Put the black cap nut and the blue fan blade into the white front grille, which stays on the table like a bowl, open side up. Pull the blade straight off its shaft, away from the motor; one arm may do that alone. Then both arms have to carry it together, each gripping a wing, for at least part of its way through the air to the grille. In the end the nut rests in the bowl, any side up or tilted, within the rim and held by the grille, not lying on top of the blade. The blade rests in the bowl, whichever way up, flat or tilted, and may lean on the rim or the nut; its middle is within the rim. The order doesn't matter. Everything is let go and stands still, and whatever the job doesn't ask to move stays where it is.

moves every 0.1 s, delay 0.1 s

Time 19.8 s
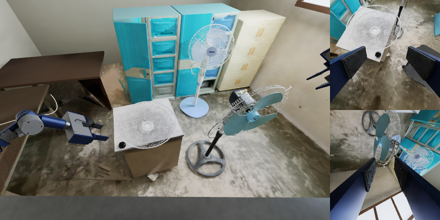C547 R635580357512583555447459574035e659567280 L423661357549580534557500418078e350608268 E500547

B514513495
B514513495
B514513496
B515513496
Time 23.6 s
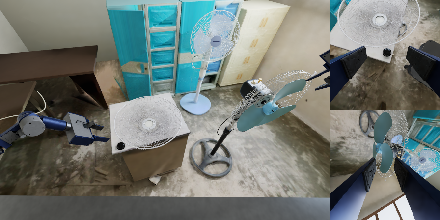C547 R635581357512583555447459574035e659568280 L423663357549580534557500418078e351608268 E500547

R500506500e500505501 L500506500e498508501
R500503500e500502501 L500503500e499504501
R500503500e500502501 L500503500e498504502
R500503500e500502501 L500503500e498505502
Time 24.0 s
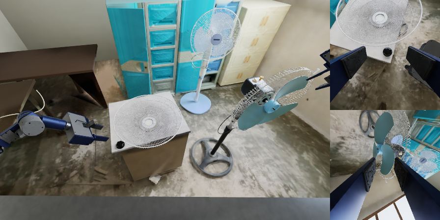C547 R635581357512583555447459574035e659568280 L423663357549580534557500418078e351608268 E500547

R500503500e500502501 L500503500e498505502
R500503500e500502501 L500503500e497506502
R500503500e500502501 L500503500e497506503
R500503500e500502501 L500503500e496506503
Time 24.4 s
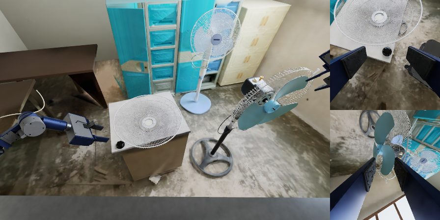C547 R635582357512583555447459574035e659569280 L423664357549580534556500417078e351609268 E500547

R500503500e500502501 L500503500e496507503
R500503501e500503501 L499504501e498506502
R500503500e500502501 L500503500e499504501
R500503500e500502501 L500502500e499504501
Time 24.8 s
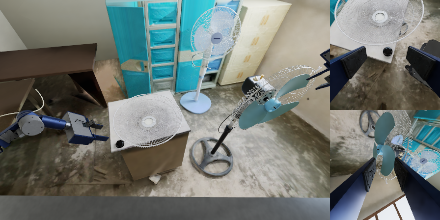C547 R635580357512582555446459574035e659568280 L423662357549580534557501418078e351608268 E500547

R501503500e500502501 L500503500e498505501
R500503500e500502501 L500503500e498505502
R500503500e500502501 L500503500e497505502
Re500501501 L500502500e497504502
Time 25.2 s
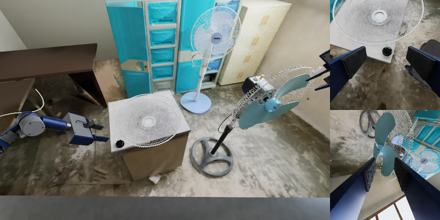C547 R635581357512583555447459574035e659569280 L423663357549580534556500417078e351609268 E500547

Re500500501 Le497504502
Re500500501 Le497504503
Re500500501 Le497504503
Re500500501 Le497504503
Le497504503
Le496504503
Le496504503
Le496504503
R499502505498501499500 L502507501
R498503510496502498500 L503513501
R493504521492504496500 L506525502500501499500
